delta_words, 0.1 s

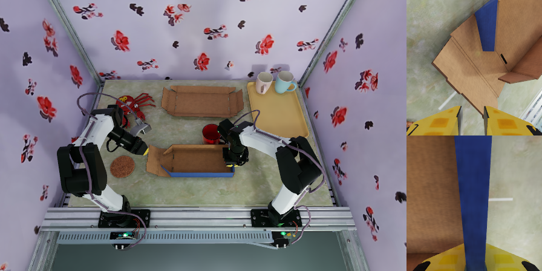R 140 907 394, -1 100 -8, 100 1 1, 8. L -238 844 426, 53 84 -7, 68 -47 -55, 18. Camera 949, 1 86 51, 100 -1 0

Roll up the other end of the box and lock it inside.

R down 7 away 7 tipaway 2 tipright 1 close 8 L left 9 up 3 near 12 tipnear 9 ccw 12 tipright 5 close 1
